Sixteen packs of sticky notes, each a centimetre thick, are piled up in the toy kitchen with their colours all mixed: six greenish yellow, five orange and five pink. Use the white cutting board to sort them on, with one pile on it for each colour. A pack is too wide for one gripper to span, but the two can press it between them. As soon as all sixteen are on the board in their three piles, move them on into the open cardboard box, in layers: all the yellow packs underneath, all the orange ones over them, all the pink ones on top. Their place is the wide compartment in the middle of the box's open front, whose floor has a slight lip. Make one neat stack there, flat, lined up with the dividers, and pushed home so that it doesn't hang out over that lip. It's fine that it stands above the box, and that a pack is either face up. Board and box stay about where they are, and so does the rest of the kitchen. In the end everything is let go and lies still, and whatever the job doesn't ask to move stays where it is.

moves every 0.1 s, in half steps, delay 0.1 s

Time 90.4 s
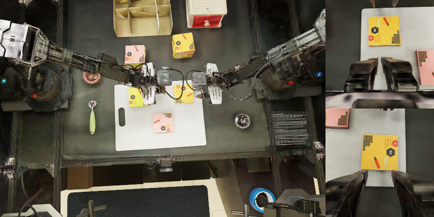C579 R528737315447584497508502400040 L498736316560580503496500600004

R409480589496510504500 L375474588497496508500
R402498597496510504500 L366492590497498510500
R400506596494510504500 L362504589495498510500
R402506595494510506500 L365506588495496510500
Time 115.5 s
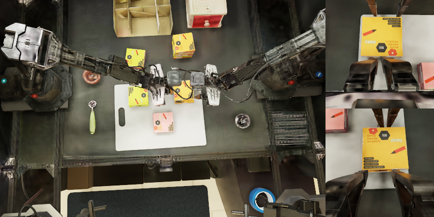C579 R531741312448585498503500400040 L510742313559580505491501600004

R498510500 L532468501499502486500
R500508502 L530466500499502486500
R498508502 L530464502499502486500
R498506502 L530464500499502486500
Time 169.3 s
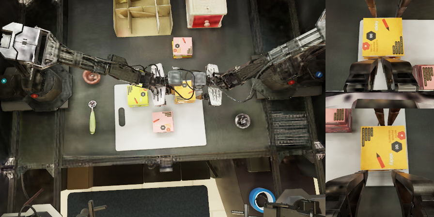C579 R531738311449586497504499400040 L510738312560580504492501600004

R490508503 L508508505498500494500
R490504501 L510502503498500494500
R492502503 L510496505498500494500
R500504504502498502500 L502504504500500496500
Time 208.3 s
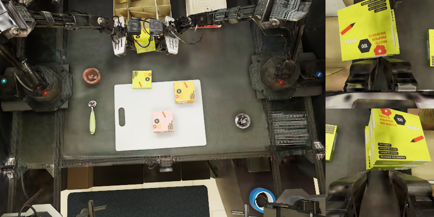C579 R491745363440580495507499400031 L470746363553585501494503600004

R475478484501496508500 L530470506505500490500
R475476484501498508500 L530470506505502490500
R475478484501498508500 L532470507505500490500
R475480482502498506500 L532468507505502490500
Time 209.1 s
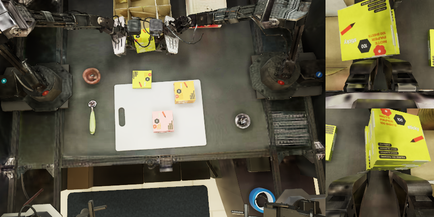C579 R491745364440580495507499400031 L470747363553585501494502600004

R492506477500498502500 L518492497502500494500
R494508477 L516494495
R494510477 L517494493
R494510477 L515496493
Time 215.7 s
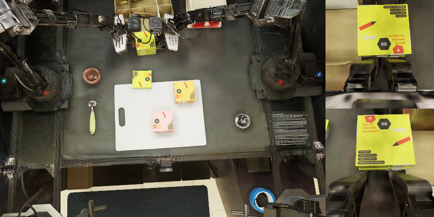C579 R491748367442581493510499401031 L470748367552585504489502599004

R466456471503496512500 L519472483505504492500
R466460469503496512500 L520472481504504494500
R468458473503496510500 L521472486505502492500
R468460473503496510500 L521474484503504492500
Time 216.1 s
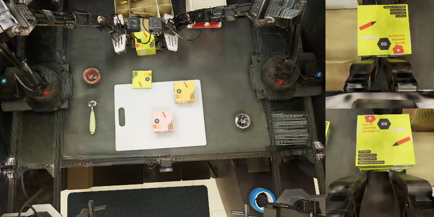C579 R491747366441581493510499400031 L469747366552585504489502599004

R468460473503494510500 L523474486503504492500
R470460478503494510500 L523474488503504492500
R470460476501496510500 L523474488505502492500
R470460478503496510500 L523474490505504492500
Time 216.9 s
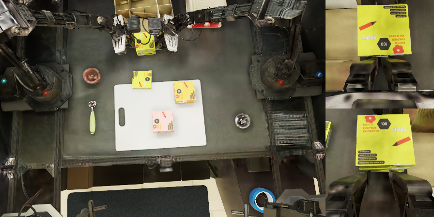C579 R491747366442581493510499401031 L469747366552585504489502599004

R470458478503496510500 L525474490503504492500
R470460478503496510500 L523472490505502492500
R472460480503496510500 L523474490503502492500
R472462478503496510500 L523474490505504492500
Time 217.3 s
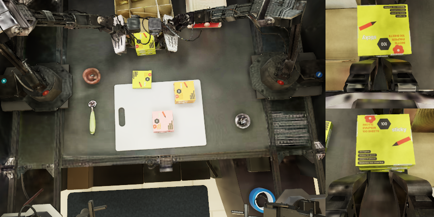C579 R491747366442581493510499401031 L469747366552585504489502599004

R470458480503496512500 L523474490505504492500
R472462478501496510500 L525472492505504492500
R484478479499496508500 L523480494502502494500
R498498480500498504500 L520486496
R501496484 L510490495500500496500
R507492493498502502500 L504492494
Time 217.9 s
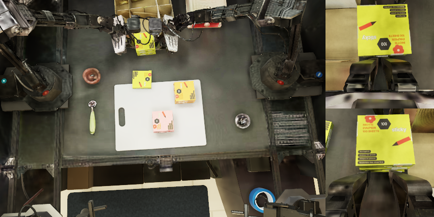C579 R491748366441580493510499401031 L470747366552585504489503599004

R511490493 L494494496
R516486499 L486496497
R516504497 L486506497500500502500
R518524499498502498500 L490514497500500506500
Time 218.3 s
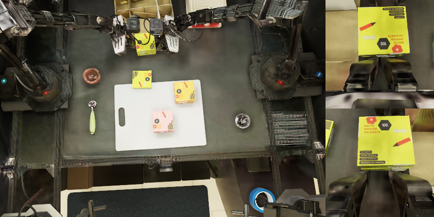C579 R492747365440580492511499401031 L470747365554584503489503599004

R512526503498504500500 L492516497500500506500
R512528501 L496514500
R506516504498504502500 L500510496502500504500
R497506508500504504500 L502506496
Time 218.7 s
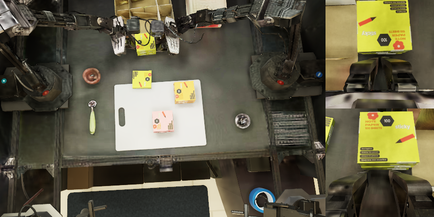C579 R491750365439579492511499401031 L469749365551586504489502599004

R501504508 L502504496
R506506504
R506504504
R508506505
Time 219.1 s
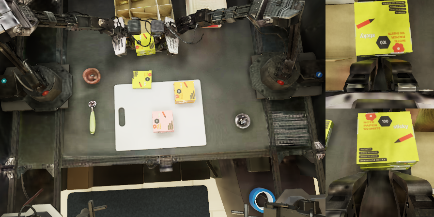C579 R491750365437578493510499401031 L469749365551586504489502599004

R508506505
R506504504
R508506503
R508506503
R506504502
R504502502
R504502502
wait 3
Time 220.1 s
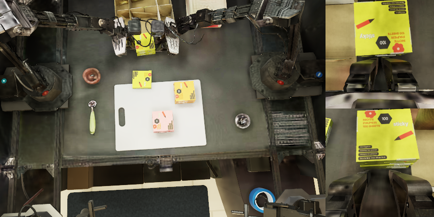C579 R491750365438578493510499401031 L469749365550586504489502599004

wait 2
R496500500 L510502501
R492498499500498500500 L520502500
R487496493500496502500 L524496498
R481490488502494504500 L522494496502502498500
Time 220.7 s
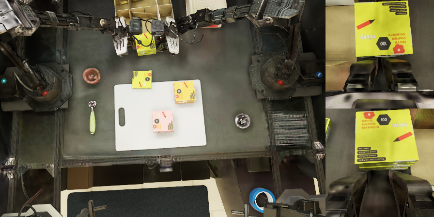C579 R492750366438578493509498400031 L470750365550587504488502599004

R469470485503494508500 L519488491502504496500
R457450483505492512500 L519480487504506494500
R457444481505492512500 L525470492505504492500
R459440485505494512500 L530458496507504493500
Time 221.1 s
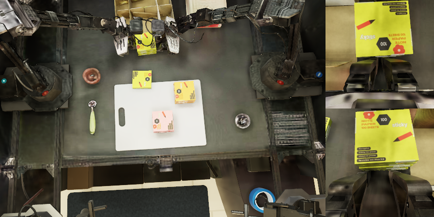C579 R492750366439579492510498401031 L470750365550587504488502599004

R459436485505494512500 L530454498505504490500
R461432487505494512500 L532454499505506488500
R463436491505494508500 L532460503505506486500
R464438499507496507500 L533466509505504484500
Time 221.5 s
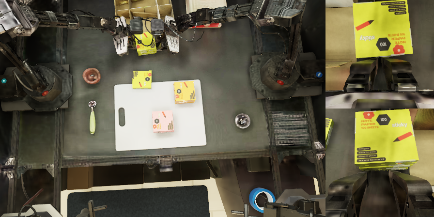C579 R492749366440579492511498401031 L471748365550587504489502599004

R468448503508498505500 L533468515503502482500
R469456506506498504500 L535468515504502480500
R468460503506498504500 L533472511501502482500
R466464501506498504500 L531476509501500486500
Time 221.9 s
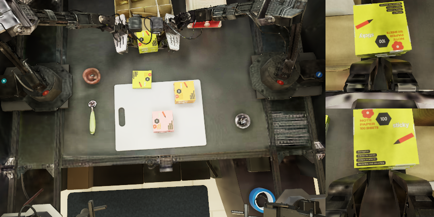C579 R493748368445583493510498401031 L472747367556583504491501600004

R464464495506496506500 L530478504501500488500
R462464495505496508500 L528480502501502490500
R462466493505496510500 L526478500503502492500
R460464493503498512500 L526476500503502492500
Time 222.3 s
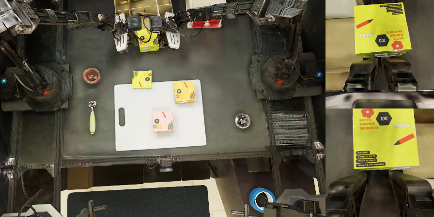C579 R494748369447584493511499401031 L473747368557582504491502600004

R459464489503498512500 L526478500503502492500
R461464489503498512500 L526478498503502492500
R461464491503498512500 L526478498503502492500
R459464489503498512500 L526478498503502492500
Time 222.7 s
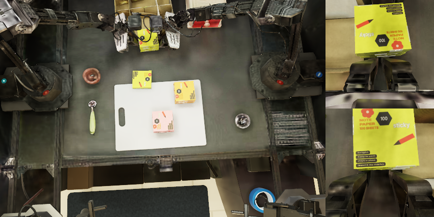C579 R494748369447584493510498401031 L473747368558582504491502600004

R459464487503496512500 L524478498500502494500
R459464487503498512500 L524478498500502494500
R459464487503496512500 L524478496502504494500
R459462489505496512500 L524480496503504492500
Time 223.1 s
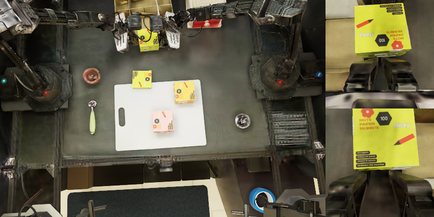C579 R494748369447584493510498401031 L473746368558582504491502600004

R459464487503498512500 L524480496503502492500
R459466489505498512500 L524484498500502494500
R457468491505498512500 L522488498500504494500
R457472491505498512500 L522492500500506494500
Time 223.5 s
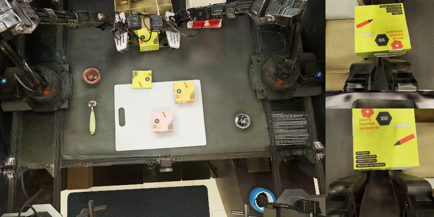C579 R494748370447584493510498401031 L473747369558581504491502600004

R457474491503498512500 L522494500500504494500
R457476491503498512500 L520496498500504494500
R461476489503498510500 L518496497
R472480496503500508500 L508498497500500496500
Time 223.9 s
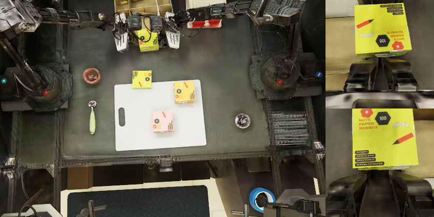C579 R494750370447584493509498400031 L473749369558581503493502600004

R484484501504500506500 L496500498498496500500
R490478501504502506500 L488496495
R498472504502502506500 L482494495
R502466496502500506500 L483482489
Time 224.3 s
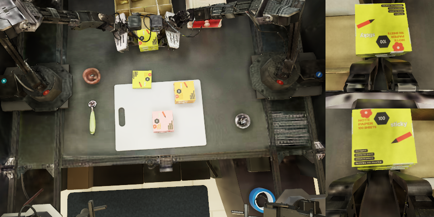C579 R494749370446584495508499400031 L472749369558581503491502600004

R505460486502500506500 L483476485
R512462473502498504500 L480472470500496500500
R515458463 L477472458
R512462445500496504500 L483478442498500502500
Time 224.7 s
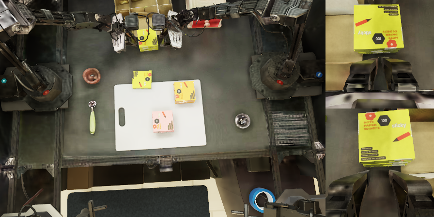C579 R497745368445583495507499400031 L470745366558581504489503599004

R508470430498496506500 L485484435496502502500
R501478416496500506500 L488490425494506504500
R493480407494504506500 L486494419494508506500
R484488400492506505500 L479500414492512505500
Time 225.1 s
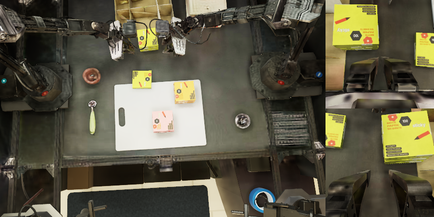C579 R499743356444583493505495400031 L469742354557582500490506599004

R478496400494506506500 L471504415492514505500
R469500405494506506500 L466512421492512505500
R465504409496504506500 L466516423494510506500
R470512419496504506500 L469520431493506507500
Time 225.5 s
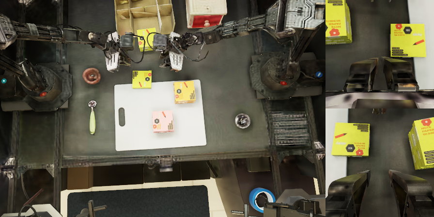C579 R495743341442581492499490400031 L465743340554584493497510599004

R474510424498502506500 L473520436494506506500
R485512439498500504500 L480520448494504506500
R492514447498498502500 L484522455496502506500
R487508463498498504500 L494518469
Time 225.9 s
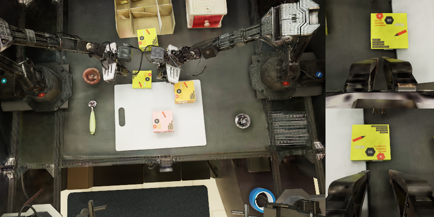C579 R493746331441580492498488401031 L462746331552585489499513599004

R478502470498500506500 L506514480498500502500
R473502482 L511514491
R469502485 L516514497
R477504488502496502500 L518510499
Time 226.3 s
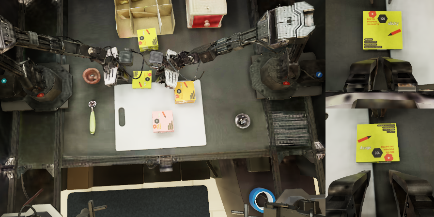C579 R491748329440580491496486401031 L464748329551585488499515599004

R485506487 L518506501502502498500
R489502487 L510502501
R489500487 L506502500
R491500487
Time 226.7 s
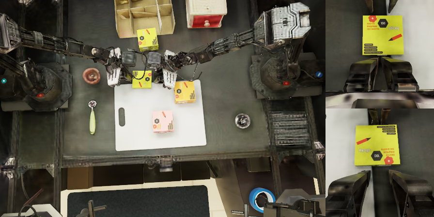C579 R490749329440580491497487401031 L466748329552585488499514599004

R491496489
R493498485
R493498487
R495498488
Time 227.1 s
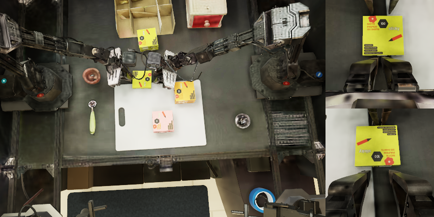C579 R489749328440579491497487401031 L466748329552585488499514599004

R495498492
R496498496
hold
hold
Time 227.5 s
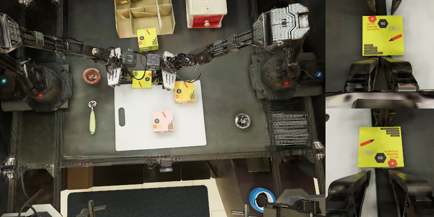C579 R489749327440579491499488401031 L466749329552585488500514599004

hold
hold
hold
hold
hold
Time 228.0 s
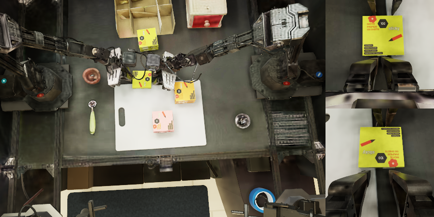C579 R489749327440579491499487401031 L466749329552585488500514599004

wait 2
L510498501
R498498502 L522498498
R496494504 L524496498
R490488505500502502500 L520492498500500496500
R483474507502500506500 L514486495
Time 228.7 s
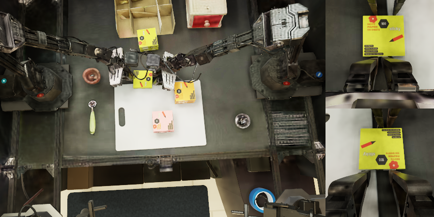C579 R489749327441580490498486401031 L468749329551585488500514599004

R477458508503502512500 L510480495
R475452508505502512500 L512472497502500494500
R475446508505502512500 L516466501507500493500
R477438510505500512500 L520454502505500490500
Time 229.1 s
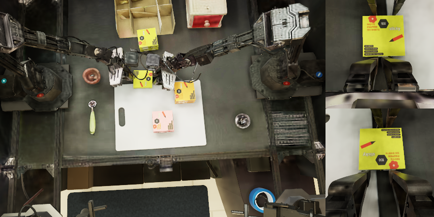C579 R489748327441580491497487401031 L468748329551585489500513599004

R479432512505498512500 L526444506505500490500
R482412531505498510500 L526424524505498490500
R482396547507498511500 L527408540509498489500
R484394575509496511500 L528402570511494487500
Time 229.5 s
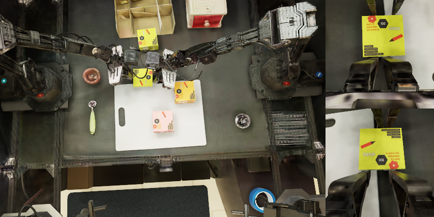C579 R489742328441580491500489401031 L468742330551585489500512599004

R487398591511494511500 L529406591513492487500
R488430603511494509500 L530428605513490487500
R489458608511494507500 L532450607513490489500
R490472602510494505500 L534464607513490489500
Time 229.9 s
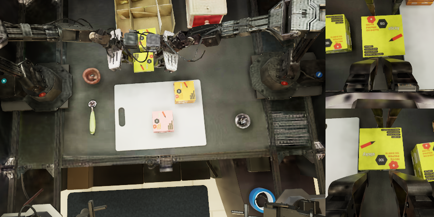C579 R491733345443582493505495400031 L470732346553585497496506600004

R490478598510492505500 L534470603513490489500
R487480583507492507500 L533474591513492489500
R484480569507494507500 L534472581511492489500
R484480551506496506500 L533474563509494489500
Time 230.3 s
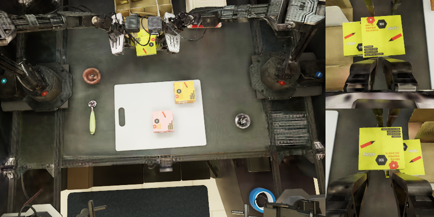C579 R492732360444582494510500400031 L471732360554584503493501600004

R483480539506496506500 L532470553507494489500
R478484520503496508500 L529476536507494489500
R477488510503496508500 L530482524507496491500
R480496496500498506500 L525488512505498492500
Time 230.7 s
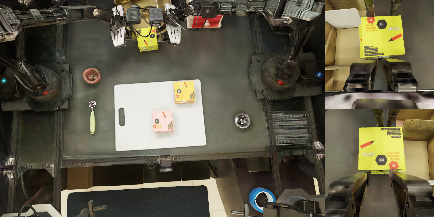C579 R493733368444583496511502401031 L472733367554584506491499600004

R483498489500498506500 L522492504503498492500
R481492486500498506500 L522486502503498492500
R481490486500498506500 L520482502503498492500
R481488484500498506500 L520482498503498492500
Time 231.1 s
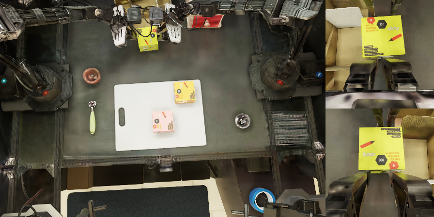C579 R493734369444583495512502401031 L472734369554584507491498600004

R481486484502498506500 L520482498503498492500
R479486484502498506500 L520482498501498492500
R481484484501498508500 L520482496501500492500
R479486482500498506500 L520482498503500492500
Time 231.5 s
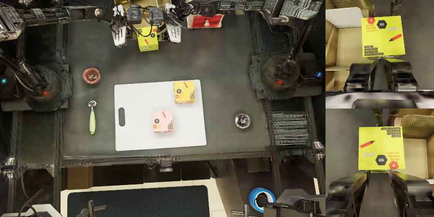C579 R493735370445583496512502401031 L472734369554584507490498600004

R481486482500498506500 L518482497502498494500
R481486480500498506500 L518482495500498494500
R481486480500498506500 L520482496502500494500
R481486482500498506500 L519482493502500494500
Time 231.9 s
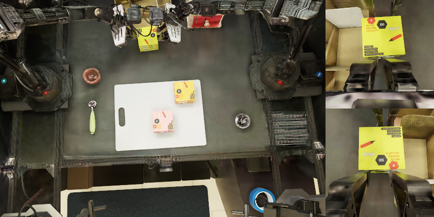C579 R493735370444583496512502401031 L472734369554584507490498600004

R479486480500498506500 L520482496503500492500
R481494480500498506500 L520488496501500492500
R483502483 L518496497500500494500
R483506483 L518496497500500494500
R483502483500500506500 L518496497500500494500
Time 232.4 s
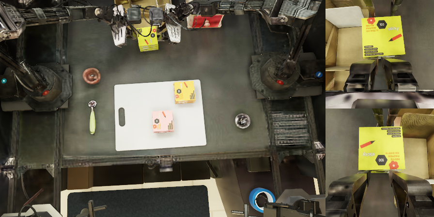C579 R493736370444583495511502401031 L472735369554584506491498600004

R483498483 L518494497501500492500
R483494483 L518492495500500494500
R491496489500502504500 L510494497500496494500
R500502498498502502500 L502496500500496496500
